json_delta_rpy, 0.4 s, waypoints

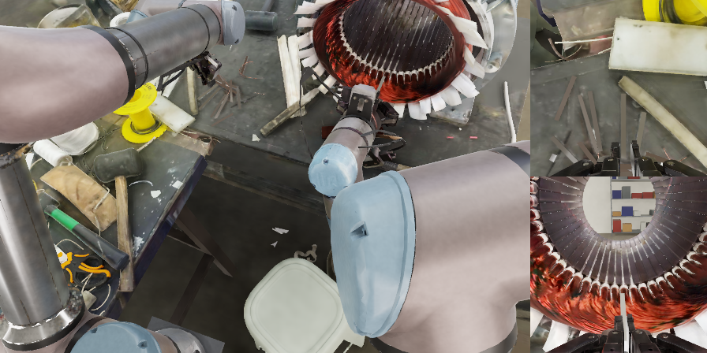R 647 57 95, 91 -9 -41, -10 -99 -2, 5. L 660 490 55, 0 0 -100, 32 95 0, 14. Camera 74 6 758, 42 29 -86, 32 -93 -16

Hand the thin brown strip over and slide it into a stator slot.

{"right": {"position": {"x": 5.6, "y": -0.6, "z": -1.0}, "rotation": {"roll": 0.2, "pitch": -0.1, "yaw": 0.7}, "grip": 0.00}, "left": {"position": {"x": 0.0, "y": 2.0, "z": -10.0}, "rotation": {"roll": 0.0, "pitch": 0.4, "yaw": 0.0}}}
